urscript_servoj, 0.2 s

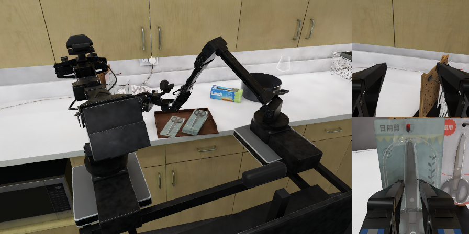R joints 33 54 7 155 69 -168, 479 107 191, 56 82 10, 83 -56 1, 19. L joints 4 -55 68 0 -16 1, 294 311 466, 100 7 5, 7 -100 -1, 65. Camera -591 313 747, 79 -32 -53, -37 -93 0
servoj([0.5766, 0.9376, 0.1214, 2.6976, 1.2041, -2.9338]) # right
rq_move(182) # right
servoj([0.0728, -0.9653, 1.1820, 0.0006, -0.2803, 0.0092]) # left
rq_move(0) # left

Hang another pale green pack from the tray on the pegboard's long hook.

servoj([0.5890, 0.9614, 0.0784, 2.7053, 1.1843, -2.9267]) # right
rq_move(206) # right
